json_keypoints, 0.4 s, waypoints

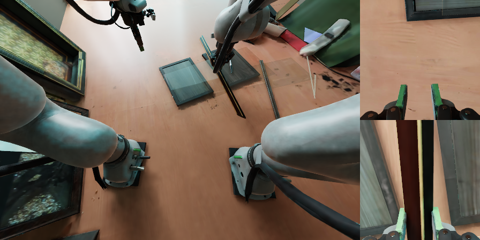R 517 -163 107, 1 3 -100, 31 -95 -3, 35. L 559 286 202, 0 0 -100, -90 -43 0, 34. Camera -61 6 600, 41 6 -91, 7 -100 -3
{"right": {"points": [515.5, -166.5, 226.8, 508.4, -136.6, 107.6, 525.1, -188.9, 106.2]}, "left": {"points": [559.4, 286.5, 322.1, 534.5, 274.6, 202.2, 583.4, 298.1, 202.0]}}

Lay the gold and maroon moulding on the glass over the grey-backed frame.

{"right": {"points": [498.2, -8.9, 201.5, 494.5, 0.3, 81.5, 501.3, -18.5, 81.5]}, "left": {"points": [559.4, 286.7, 322.1, 534.4, 274.7, 202.2, 583.3, 298.3, 202.0]}}
